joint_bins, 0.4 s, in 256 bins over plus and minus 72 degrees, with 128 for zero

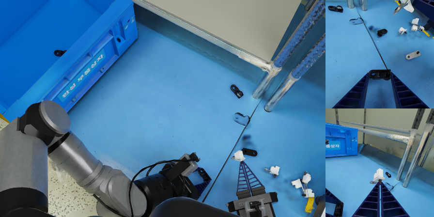R joints 28 -23 19 -111 33 -22 -62, 308 -117 139, 86 51 -6, 52 -84 18, 5. L joints -57 39 -112 -115 -32 57 -29, 263 -33 41, 55 -60 -58, -59 -77 25, 45. Camera 121 34 1132, 25 9 -96, 32 -95 0

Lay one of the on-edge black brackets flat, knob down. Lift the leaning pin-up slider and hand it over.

128 128 128 128 128 128 128 0 137 129 133 136 122 116 142 0
